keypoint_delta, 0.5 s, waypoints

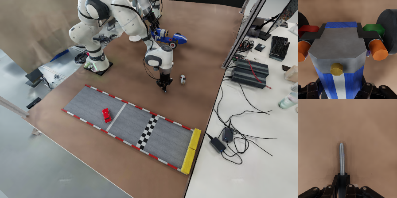R 107 852 677, 3 100 -8, 95 0 31, 18. L 75 713 1256, 47 86 -20, 42 -2 91, 65. Camera 869, -1 83 56, 100 2 0

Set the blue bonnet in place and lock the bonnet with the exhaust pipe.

R500500500517500506482500495 L492486504506501509496501489
